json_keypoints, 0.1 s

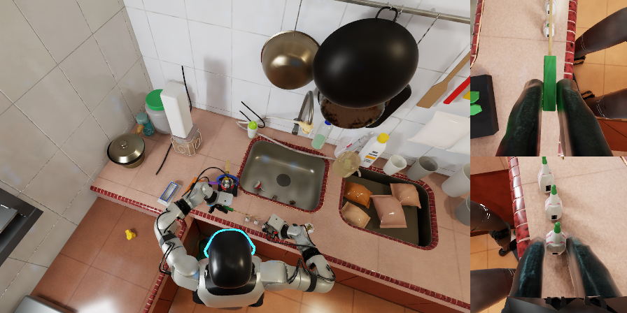R 226 -163 23, 40 65 -65, 85 -52 0, 17. L 289 17 96, -12 -55 -83, -96 28 -5, 10. Camera -105 -2 1131, 54 -2 -84, -1 -100 2
{"right": {"points": [178.2, -240.3, 101.1, 210.0, -153.1, 22.9, 241.5, -172.4, 23.0]}, "left": {"points": [303.6, 82.9, 195.6, 274.5, 21.4, 95.5, 303.6, 12.9, 97.0]}}

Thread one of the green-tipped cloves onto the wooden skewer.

{"right": {"points": [180.9, -251.0, 127.2, 217.6, -165.9, 50.3, 235.2, -175.3, 50.9]}, "left": {"points": [303.4, 82.7, 195.6, 279.4, 19.8, 95.8, 298.6, 14.2, 96.7]}}
